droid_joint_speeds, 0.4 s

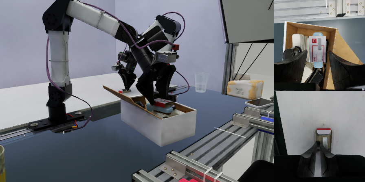R joints 19 73 33 -39 -31 -66, 169 -190 29, -1 53 -85, 100 -3 -3, 10. L joints -140 92 68 -31 29 35, -339 106 131, -70 5 -71, 7 100 1, 55. Camera -767 615 331, 70 -67 -25, -69 -72 0

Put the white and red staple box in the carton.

[0.00, 0.01, 0.01, 0.00, 0.00, 0.00, 1.00, 0.00, -0.03, 0.41, -0.45, 0.01, -0.01, 0.40]
